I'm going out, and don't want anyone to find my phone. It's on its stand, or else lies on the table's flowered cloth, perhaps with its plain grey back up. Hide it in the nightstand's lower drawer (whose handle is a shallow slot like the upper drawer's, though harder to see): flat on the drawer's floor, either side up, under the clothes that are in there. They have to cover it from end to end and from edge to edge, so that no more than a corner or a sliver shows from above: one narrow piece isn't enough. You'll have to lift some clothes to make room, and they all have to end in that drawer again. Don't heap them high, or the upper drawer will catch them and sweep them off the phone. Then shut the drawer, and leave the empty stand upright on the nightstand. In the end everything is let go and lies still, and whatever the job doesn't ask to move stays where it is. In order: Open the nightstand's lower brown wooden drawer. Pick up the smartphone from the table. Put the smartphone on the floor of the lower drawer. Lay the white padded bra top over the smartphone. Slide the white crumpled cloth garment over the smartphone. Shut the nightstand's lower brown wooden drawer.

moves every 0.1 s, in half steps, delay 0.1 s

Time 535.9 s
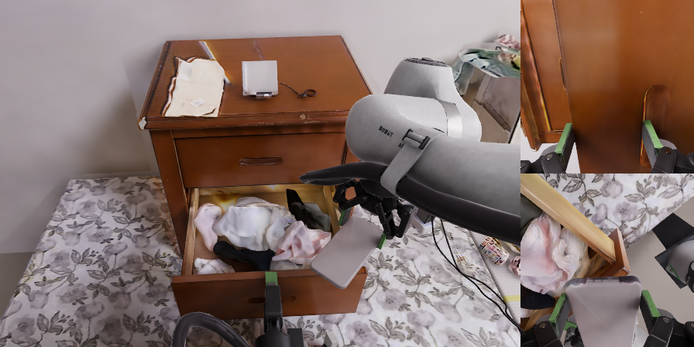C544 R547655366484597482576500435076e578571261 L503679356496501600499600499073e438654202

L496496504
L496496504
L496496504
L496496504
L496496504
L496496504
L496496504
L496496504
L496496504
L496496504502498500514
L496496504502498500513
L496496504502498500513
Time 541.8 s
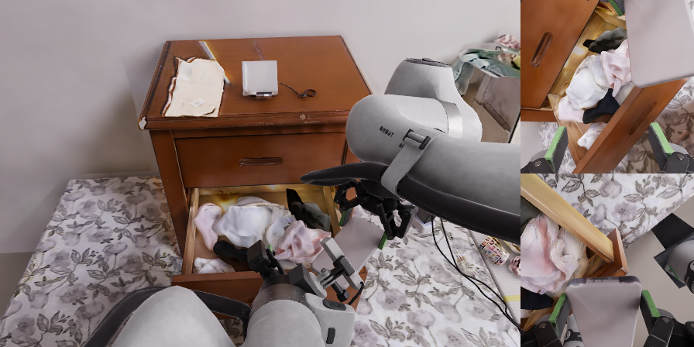C544 R548655366484597482576500435076e578571262 L509647343505562578562560449086e419608213

L571490478444500465500
L577490478442500465500
L579494484444502465500
L576496490446502465500
L562504493454502472500
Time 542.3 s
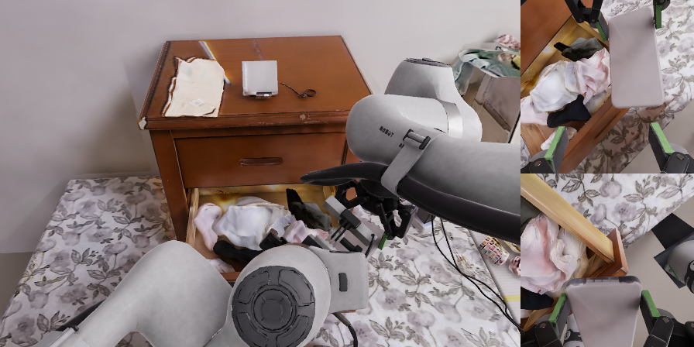C544 R548655366484597482576500435076e578571262 L519641342519577561574529439086e419596221

L552510501461504480500
L546514506469504484500
L542514508473504485500
L537512510477504485500
L535510512479504487500
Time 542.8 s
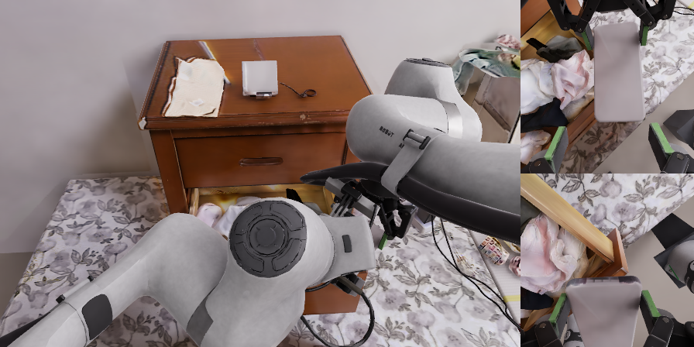C544 R548655366484597482576500435076e578571262 L526641343527583548577511437086e421588230

L533508514481506487500
L533508516483506487500
L533506518483506487500
L527506515485504489500
L523506511489504491500
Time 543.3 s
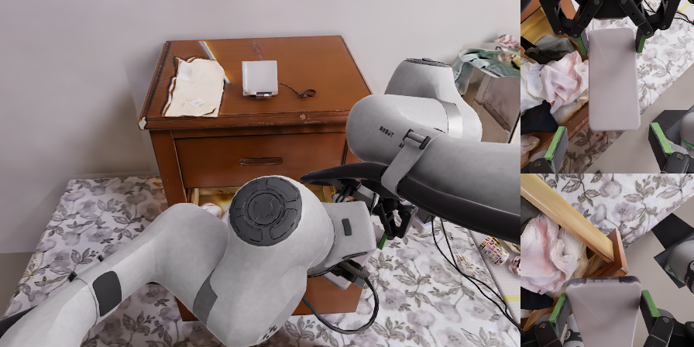C544 R548655366484597482576500435076e578571262 L528642345531585543578503437086e422584235

L520506507492506492500
L516504505494506492500
L516504503494506494500
L514504503494504494500
L512504503494504494500
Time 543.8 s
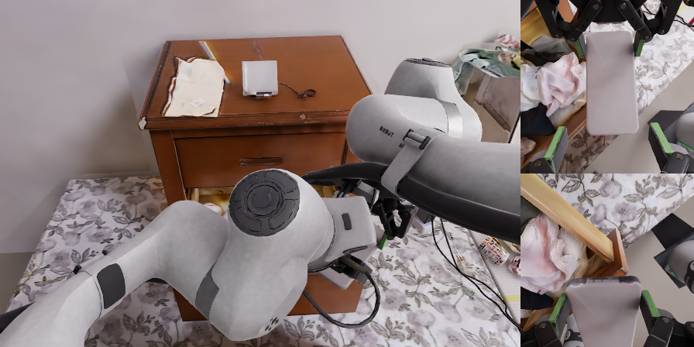C544 R548655366484597482576500435076e578571262 L530642346533585541577501437086e423583237

L510504501496504496500
L508502500
L506502496
L502500496
hold
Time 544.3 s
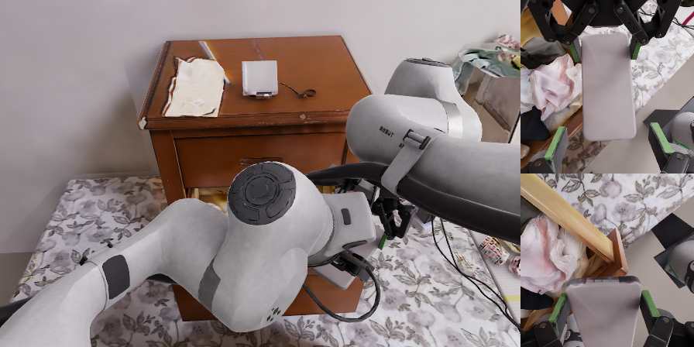C544 R548655366484597482576500435076e578571262 L531643347535585538576498435086e423581240

hold
L496498500
L496498500
L496498500
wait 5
L496502500
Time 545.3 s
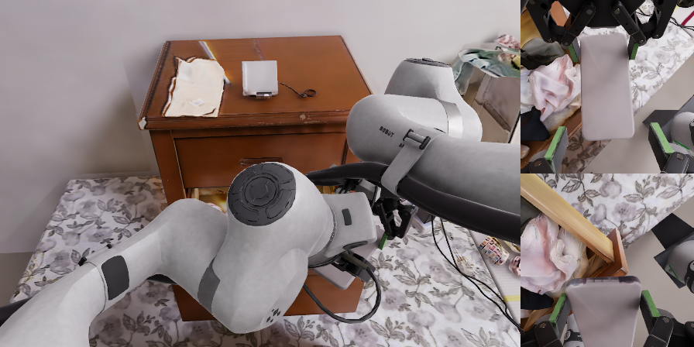C544 R548655366484597482576500435076e578571262 L532642346536585538576498435086e423581240

L496504500
L496504500
L502522506500496504500
L509536512500496506500
L511536513500496506500
L515538517502496504500
L519536519
